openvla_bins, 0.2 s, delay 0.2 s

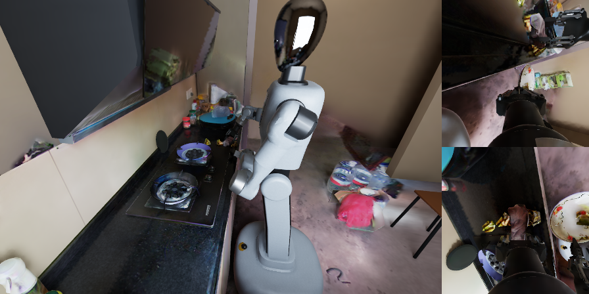R 48 -30 1505, -50 78 38, 80 58 -15, 46. L 199 101 1454, 13 13 98, 40 -91 7, 4. Camera 728, 0 -88 -48

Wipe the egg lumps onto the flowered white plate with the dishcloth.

135 130 124 128 128 128 2 128 128 128 128 128 128 0
